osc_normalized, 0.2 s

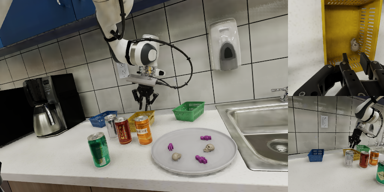R 665 9 93, 3 32 -95, 4 95 32, 28. Camera -39 -269 287, 92 34 -17, 31 -93 -20

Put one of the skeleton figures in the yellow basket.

[-0.171, -0.288, -0.008, -0.100, -0.008, 0.049, 0.16]
